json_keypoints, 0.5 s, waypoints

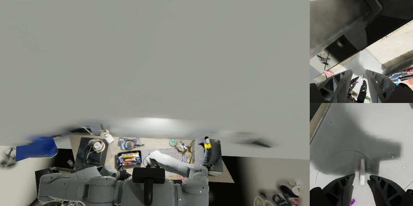R 249 -35 23, 5 -5 -100, 77 64 1, 26. L 130 140 116, 9 -57 -82, 66 65 -38, 22. Camera -27 -20 1485, 50 1 -87, 4 -100 1
{"right": {"points": [241.9, -28.7, 143.0, 230.6, -49.6, 23.1, 266.4, -20.1, 23.6]}, "left": {"points": [119.8, 207.9, 214.4, 144.3, 153.7, 108.1, 116.4, 126.5, 123.9]}}

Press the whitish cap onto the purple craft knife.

{"right": {"points": [241.8, -28.0, 132.8, 230.2, -48.6, 13.0, 265.4, -19.7, 13.2]}, "left": {"points": [119.8, 207.7, 214.5, 144.1, 153.3, 108.3, 116.6, 126.4, 123.9]}}
